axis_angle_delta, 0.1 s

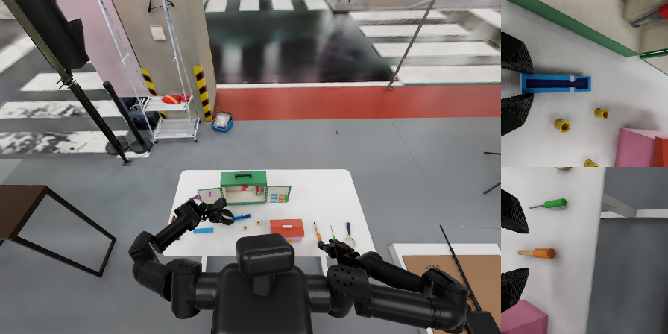R 313 -351 70, 58 9 -81, -15 99 0, 44. L 454 161 32, 17 -62 -77, -97 -26 0, 25. Camera -114 14 1263, 62 3 -79, 2 -100 -2

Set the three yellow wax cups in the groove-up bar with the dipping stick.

right position: 0.0 0.0 0.0; rotation: 0.69 0.42 0.59 0.1; gripper: 4.4
left position: -0.1 0.1 -0.7; rotation: 0.57 0.58 0.59 0.2; gripper: 1.5
